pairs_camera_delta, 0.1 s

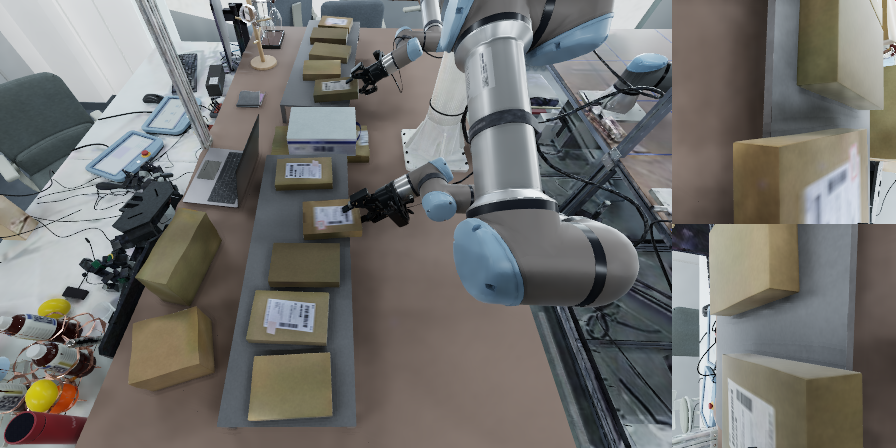R 69 -612 1391, -81 29 50, 58 50 65, 63. L 46 -24 987, -81 41 41, -58 -44 -69, 79. Camera 918, 0 -58 -81

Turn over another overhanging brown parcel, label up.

R: position x=+7 y=+13 z=+18 rotation rx=-0.4 ry=+2.5 rz=-1.9 grip=+24 | L: position x=+14 y=+0 z=+7 rotation rx=+1.5 ry=+4.8 rz=-2.4 grip=+9
